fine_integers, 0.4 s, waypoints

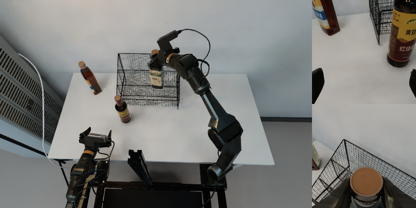R 425 -5 404, 70 50 -51, 59 -81 2, 34. L 172 280 129, 92 -7 -40, -12 -99 -9, 100. Camera -139 -31 982, 48 3 -87, 2 -100 -2
42493,-459,40440,-23757,-7919,-13667,3365,17247,27952,12914,-26075,2303,-17234,9980

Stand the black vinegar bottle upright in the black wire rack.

47250,1956,42602,-21990,-8519,-14596,1837,17247,27950,12913,-26077,2301,-17235,9980
